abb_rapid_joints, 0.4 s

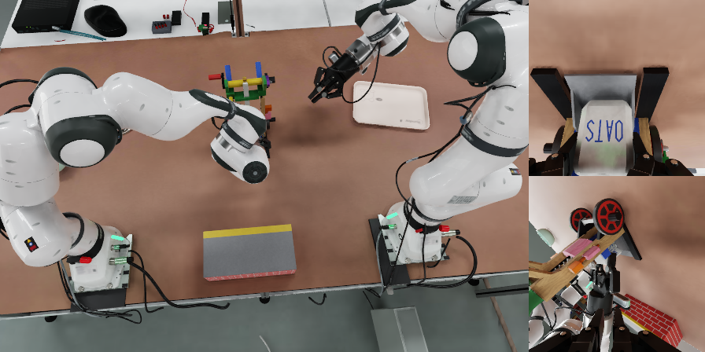R joints -1 17 10 -123 55 100 -9, 414 -234 201, -45 77 -46, -40 -63 -66, 14. L joints -58 33 -12 -116 81 130 44, 346 -2 59, 71 3 -70, -5 100 0, 55. Camera -264 -18 1050, 42 -2 -91, -8 -100 -1
T_ROB_R: MoveAbsJ [-0.6,17.0,10.2,-122.9,55.5,99.9,-8.9], vmax, fine, tool0;
T_ROB_R: g_MoveTo 14.1;
T_ROB_L: MoveAbsJ [-58.3,32.5,-12.2,-116.1,81.0,130.2,44.2], vmax, fine, tool0;
T_ROB_L: g_MoveTo 55.1;

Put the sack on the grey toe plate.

T_ROB_R: g_MoveTo 14.5;
T_ROB_L: MoveAbsJ [-58.3,33.2,-11.8,-115.5,81.5,131.4,43.9], vmax, fine, tool0;
T_ROB_L: g_MoveTo 14.9;
